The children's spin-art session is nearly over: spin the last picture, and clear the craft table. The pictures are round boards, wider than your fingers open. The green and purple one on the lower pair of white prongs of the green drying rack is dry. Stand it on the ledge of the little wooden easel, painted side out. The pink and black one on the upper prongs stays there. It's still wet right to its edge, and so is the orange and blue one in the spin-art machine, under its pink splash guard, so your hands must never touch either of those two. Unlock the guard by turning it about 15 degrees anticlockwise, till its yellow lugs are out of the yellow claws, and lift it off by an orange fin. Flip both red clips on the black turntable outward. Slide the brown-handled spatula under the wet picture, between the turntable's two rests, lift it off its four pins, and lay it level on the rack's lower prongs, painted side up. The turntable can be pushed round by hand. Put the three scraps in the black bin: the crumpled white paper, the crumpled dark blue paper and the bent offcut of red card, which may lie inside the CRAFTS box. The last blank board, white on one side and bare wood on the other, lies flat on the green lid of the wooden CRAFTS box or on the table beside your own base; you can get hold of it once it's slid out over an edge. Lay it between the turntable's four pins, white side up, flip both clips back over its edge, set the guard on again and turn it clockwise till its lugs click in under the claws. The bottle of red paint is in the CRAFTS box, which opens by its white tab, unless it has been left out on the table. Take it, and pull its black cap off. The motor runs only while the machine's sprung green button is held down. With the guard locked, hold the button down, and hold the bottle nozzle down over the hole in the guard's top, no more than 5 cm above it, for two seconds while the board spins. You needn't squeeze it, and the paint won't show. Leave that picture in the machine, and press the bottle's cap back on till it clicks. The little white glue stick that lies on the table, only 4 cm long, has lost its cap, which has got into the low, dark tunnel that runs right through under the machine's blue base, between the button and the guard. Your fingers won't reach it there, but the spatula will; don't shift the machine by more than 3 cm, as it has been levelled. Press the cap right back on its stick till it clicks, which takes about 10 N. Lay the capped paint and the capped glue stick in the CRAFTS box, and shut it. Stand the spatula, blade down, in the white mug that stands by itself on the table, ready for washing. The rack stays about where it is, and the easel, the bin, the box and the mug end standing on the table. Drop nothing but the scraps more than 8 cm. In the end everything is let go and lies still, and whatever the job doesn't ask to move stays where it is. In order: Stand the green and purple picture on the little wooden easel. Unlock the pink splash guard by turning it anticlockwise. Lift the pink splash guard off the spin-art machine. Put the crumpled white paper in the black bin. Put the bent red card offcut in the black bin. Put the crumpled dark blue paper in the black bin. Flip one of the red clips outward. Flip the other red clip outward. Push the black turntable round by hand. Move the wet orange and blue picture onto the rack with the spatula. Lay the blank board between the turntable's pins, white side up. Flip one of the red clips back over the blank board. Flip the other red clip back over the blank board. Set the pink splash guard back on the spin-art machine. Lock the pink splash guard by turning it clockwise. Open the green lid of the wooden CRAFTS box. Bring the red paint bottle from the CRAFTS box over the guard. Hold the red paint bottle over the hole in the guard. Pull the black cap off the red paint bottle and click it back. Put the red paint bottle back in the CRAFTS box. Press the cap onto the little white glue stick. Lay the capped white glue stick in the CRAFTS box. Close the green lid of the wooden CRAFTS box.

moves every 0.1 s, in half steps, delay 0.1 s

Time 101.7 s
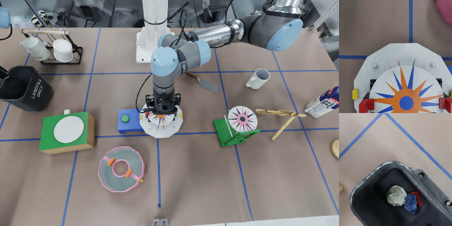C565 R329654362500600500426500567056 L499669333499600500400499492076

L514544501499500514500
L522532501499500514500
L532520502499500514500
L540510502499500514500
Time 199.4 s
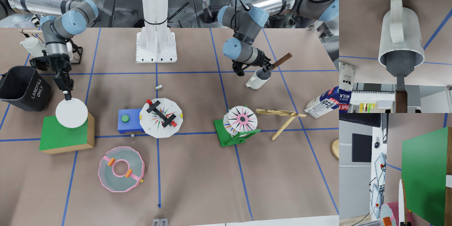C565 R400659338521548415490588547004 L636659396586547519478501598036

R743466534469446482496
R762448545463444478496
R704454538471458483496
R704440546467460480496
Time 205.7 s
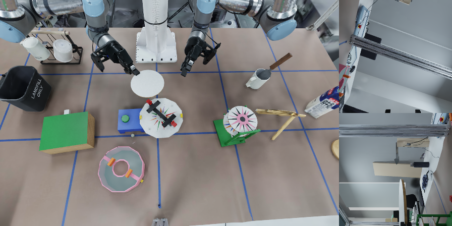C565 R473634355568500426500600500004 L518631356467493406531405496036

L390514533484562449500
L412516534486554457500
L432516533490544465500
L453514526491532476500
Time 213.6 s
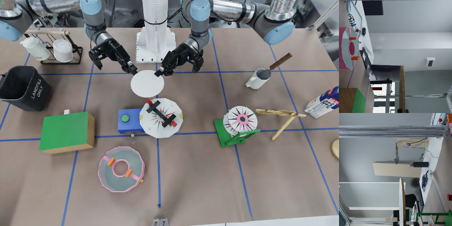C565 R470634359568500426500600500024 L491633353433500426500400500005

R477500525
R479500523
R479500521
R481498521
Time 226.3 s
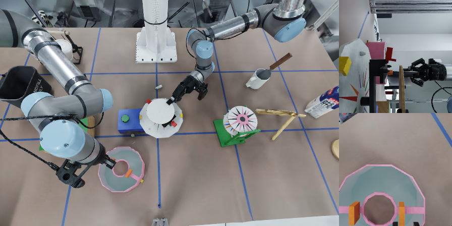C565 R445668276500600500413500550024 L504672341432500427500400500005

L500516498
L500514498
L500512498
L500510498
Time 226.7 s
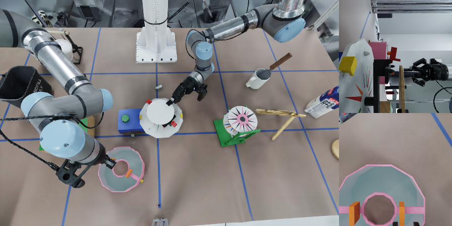C565 R445668276500600500413500550024 L504674341432500427500400500005

L500510498
L500510498502500498495
L500510498
L500510500
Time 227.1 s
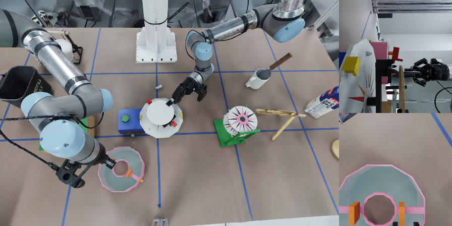C565 R445668276500600500413500550024 L504675341432500427500400500005

L500510500
L500510500
L500512500
L500512500502502498495
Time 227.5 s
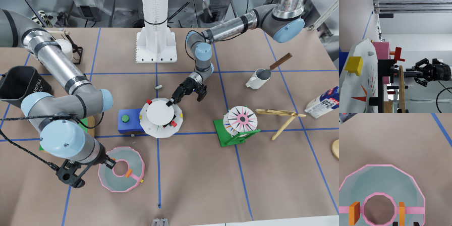C565 R445668276500600500413500550024 L504675341432501427499400499005

L500512500
L500512500
L502508498
L502506498
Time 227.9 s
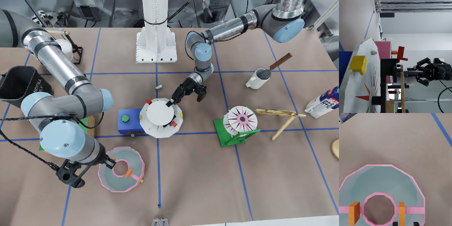C565 R445668276500600500413500550024 L504677341432502427499400499005

L502506498
L502504498
L502504498
L502504498
L502504498
L502504498
L502504500
L502504500
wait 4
L502502500500498498514
L502502500500498498509
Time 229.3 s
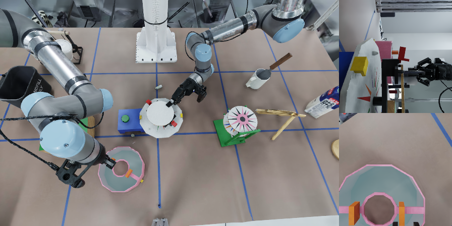C565 R445668276500600500413500550024 L504677341431502427499400499005

L502502500500498498509
L502500500500498500509
hold
L500500500
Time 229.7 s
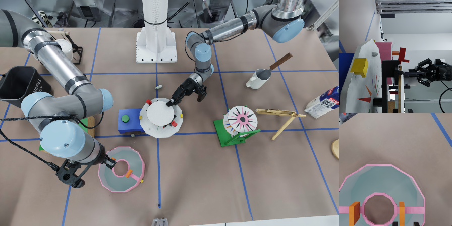C565 R445668276500600500413500550024 L504677341432503427498400498014

hold
hold
hold
hold
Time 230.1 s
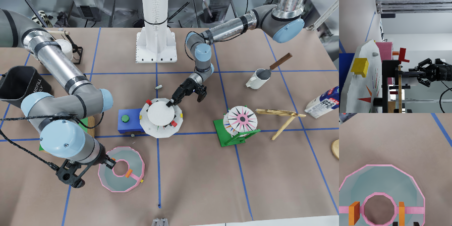C565 R445668276500600500413500550024 L504677341432503427498400498014

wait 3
L506500508
L513500515
L519500521
L523500523
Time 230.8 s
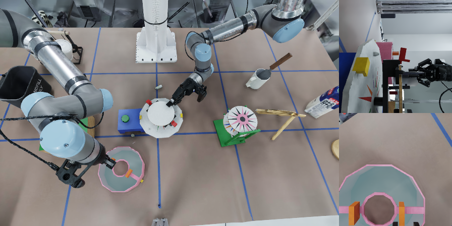C565 R445668276500600500413500550024 L505677342432502427499400498014

L525500525
L527500527
L521498521
L515498515
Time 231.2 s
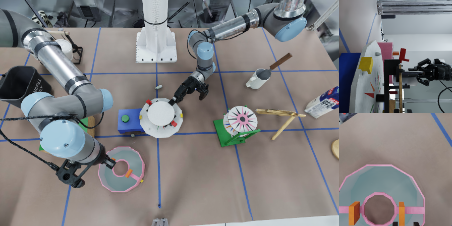C565 R445668276500600500413500550024 L507677344432502427499400498014

L512486511
L510476508
L510464508
L510458508
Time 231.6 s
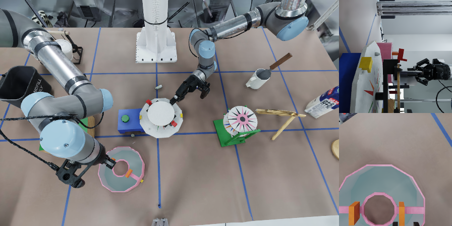C565 R445668276500600500413500550024 L509676346432502427499400498014

L510458508
L510456508
L510454508
L512452509
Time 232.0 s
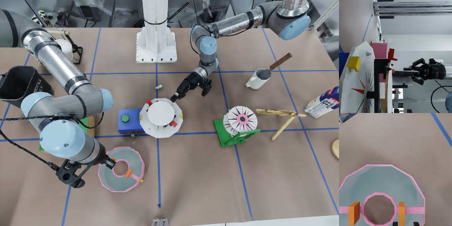C565 R445668276500600500413500550024 L510671347432502427499400498014

L512450509
L512454509
L510464504
L506476502
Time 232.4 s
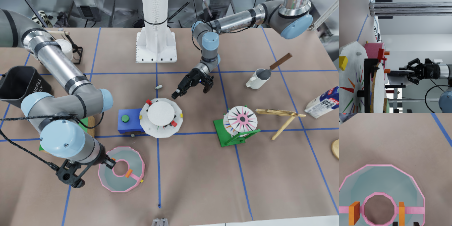C565 R445668276500600500413500550024 L511666348432502427499400498014

L504486500
L504492500
L504496500
L504496498
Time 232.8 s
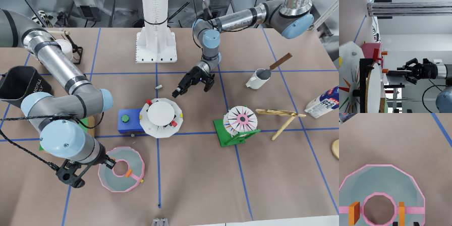C565 R445668276500600500413500550024 L511664348432502427499400498014

L502498498
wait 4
L498502498502502498500
L490504492506504498500
L481508481514506499500
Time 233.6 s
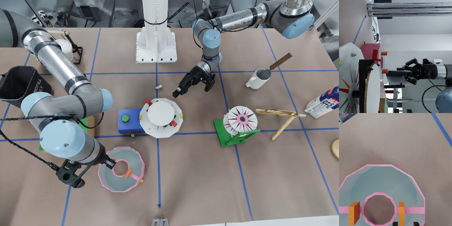C565 R445668276500600500413500550024 L511664348432503427498400498014

L471512469524510501500
L464520456536512500500
L461524444548512500500
L461524434560510501500
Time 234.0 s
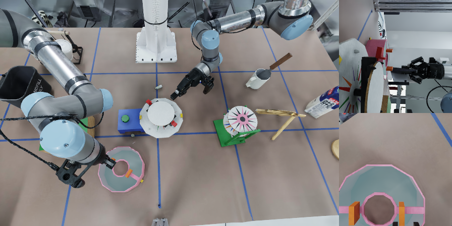C565 R445668276500600500413500550024 L508665344429511431498401487014

L467524428570506499500
L476520427580500500500
L487512427586494498500
L497502432592486498500
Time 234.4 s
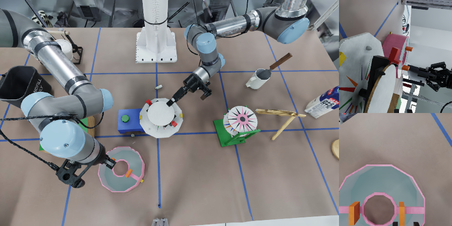C565 R445668276500600500413500550024 L504668337427527438497407463014

L509492438594480499500
L519480447594472499500
L526470457590468498500
L528462469582466498500
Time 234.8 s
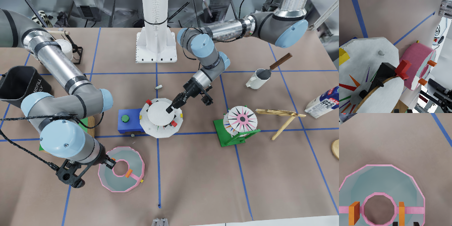C565 R445668276500600500413500550024 L504667329431550448500428431014

L527458479572466497500
L525460487560470499500
L518468491544476498500
L512478495528484499500
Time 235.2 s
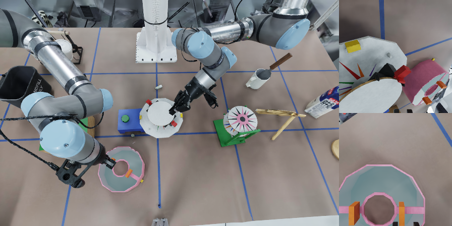C565 R445668276500600500413500550024 L508663326438566458510453412014

L506488496516490499500
L502494498508496500500
hold
hold
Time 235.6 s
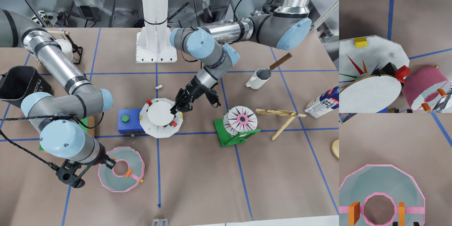C565 R445668276500600500413500550024 L509661326440570461515461409014

hold
hold
L498504498504498500500
L496516492514492499500
L495530484532484498500
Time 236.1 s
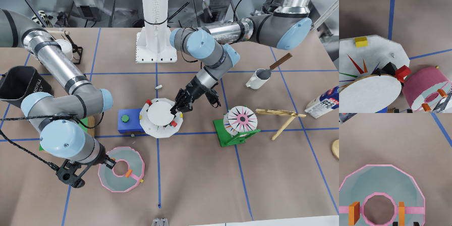C565 R445668276500600500413500550024 L509661325440570461515463408014

L495544478552472497500
L495548474570460497500
L497544474586448496500
L499532478596438495500
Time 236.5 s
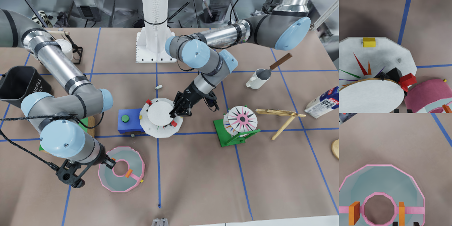C565 R445668276500600500413500550024 L508666322445579472527484405014

L501514484600432493500
L502494490599428491500
L502478498591430490500
L502468502576438492500
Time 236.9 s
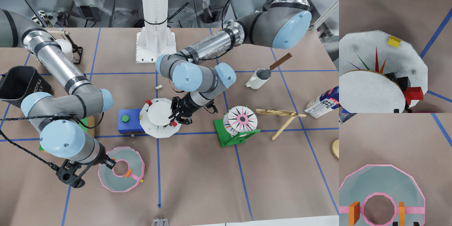C565 R445668276500600500413500550024 L508669320452587490549517414014

L500468504558452493500
L500476504538468496500
L500484504522482497500
L500492502512490499500
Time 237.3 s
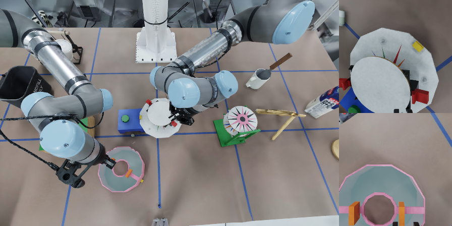C565 R445668276500600500413500550024 L508665321456590503566535434014

L500496502506496500500
hold
hold
hold
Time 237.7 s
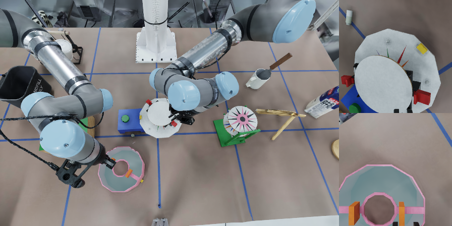C565 R445668276500600500413500550024 L508664321456589506568538438014

hold
hold
L500512500498500500540
L500524500498500500540
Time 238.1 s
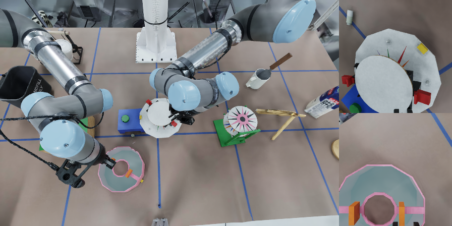C565 R445668276500600500413500550024 L508664321455589506568538438014

L500536500498502498540
L500538502500502498540
L500544504500502498540
L498544504500500500537
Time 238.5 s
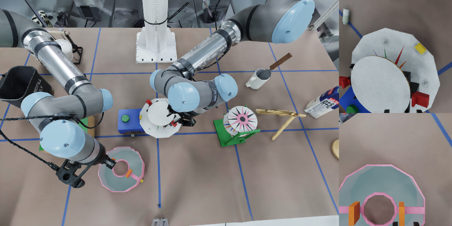C565 R445668276500600500413500550024 L508667320456590505568537437046

L496546504500500500522
L496550504500500500522
L498552506500500500516
L498550506500500500505
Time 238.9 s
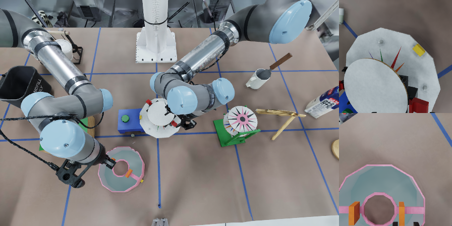C565 R445668276500600500413500550024 L508672320456589505568537437074

L496546508
L494544510
L494534510
L496526508
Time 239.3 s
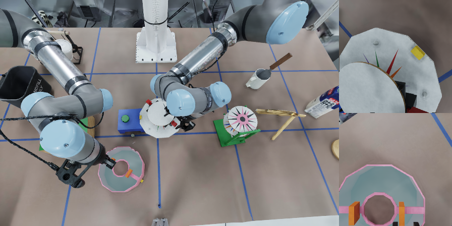C565 R445668276500600500413500550024 L507677321455589505568537437076

L494514510
L491504512
L491494512
L491486512
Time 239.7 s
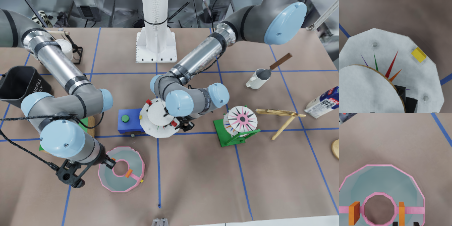C565 R445668276500600500413500550024 L507679322456589505568537437076

L491482512
L491480514
L489480515
L487480515
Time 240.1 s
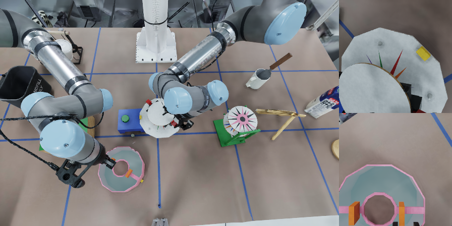C565 R445668276500600500413500550024 L506677322456589505568537437076

L487482517
L487484517
L487486517
L487488515
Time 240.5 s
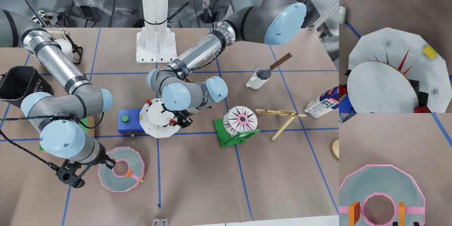C565 R445668276500600500413500550024 L504674324455589505568537437076

L491492514
L496498510
L498500508
L500502506
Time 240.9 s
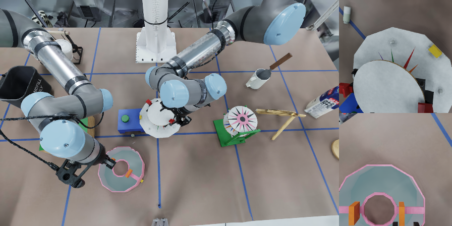C565 R445668276500600500413500550024 L503672325455589505568537437076

L498492508498500496500
L496482508496500494500
L496470508494500492500
L494462508492500490500
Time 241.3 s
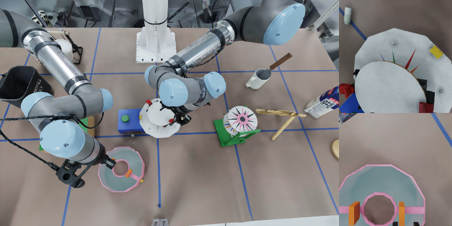C565 R445668276500600500413500550024 L503671326457590504569536437076

L492460506492500490500
L483468511487502485500
L477476519483502481500
L471484525479502479500
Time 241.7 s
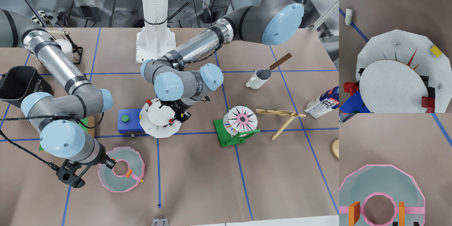C565 R445668276500600500413500550024 L502667327461592501570531436076

L471490523479500479500
L469492525479500479500
L469494527477500477500
L467494528475500475500
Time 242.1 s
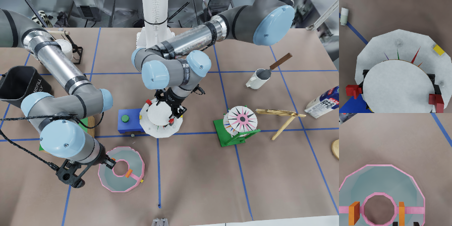C565 R445668276500600500413500550024 L499666329469595493572519434076

L469494527479502477500
L469494527477502477500
L467494526477502477500
L465494528477500475500
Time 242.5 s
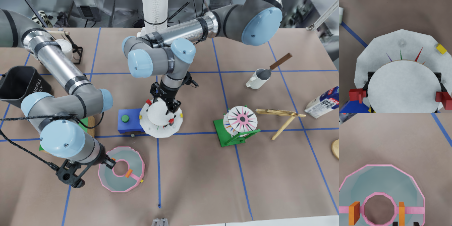C565 R445668276500600500413500550024 L495666333479597484574505432076

L469494527479500477500
L469494527479500477500
L469496527477500475500
L467496528477500475500
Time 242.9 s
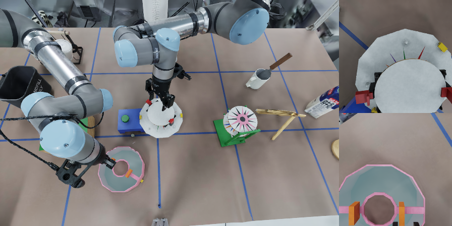C565 R445668276500600500413500550024 L492665336489596476573491433076

L471496525479500477500
L469498527479500477500
L469500527477500477500
L467502528475500475500
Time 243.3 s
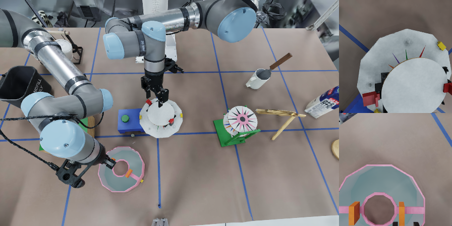C565 R445668276500600500413500550024 L488665339498594467572478434076

L471502525479502479500
L477512519485502483500
L483522513489502487500
L490532510492500492500
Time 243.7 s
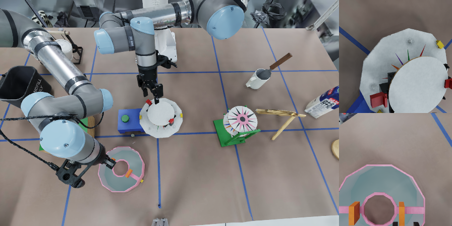C565 R445668276500600500413500550024 L485666342507591459569466436076

L492540506496500496500
L496544502
L496544500
L498546500
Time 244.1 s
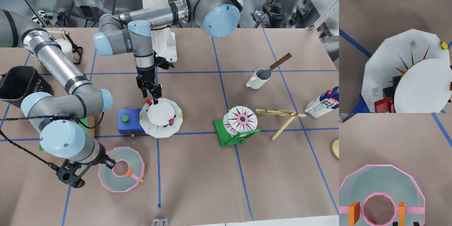C565 R445668276500600500413500550024 L484671343509590457568463437076

L500546498
L500542498
L502538496
L504536494
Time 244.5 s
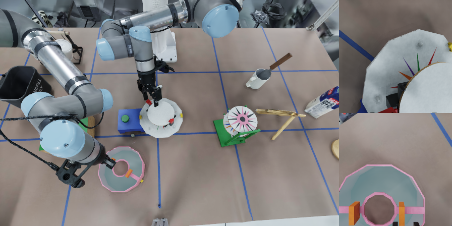C565 R445668276500600500413500550024 L484676343509590457568463437076

L502526494
L502518494
L504506492
L506496490
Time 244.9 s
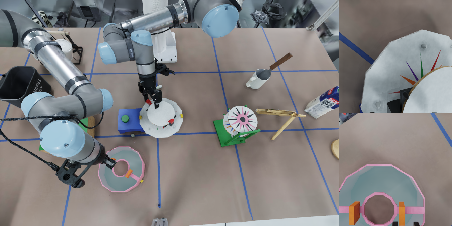C565 R445668276500600500413500550024 L485679342509590457568463437076

L506486490
L508478490
L513476489
L513476489
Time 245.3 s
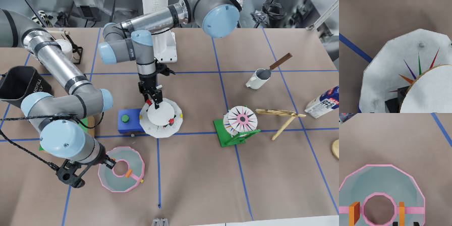C565 R445668276500600500413500550024 L485678342509590457568463437076

L515476487
L517476483
L521478481
L519482481
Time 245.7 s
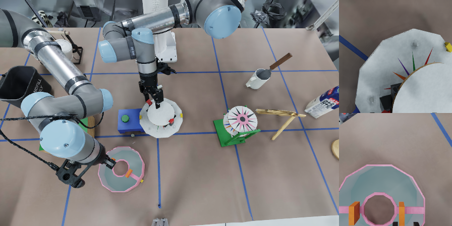C565 R445668276500600500413500550024 L487675340509590457568463437076

L519484483
L517486485
L515490487
L510492490
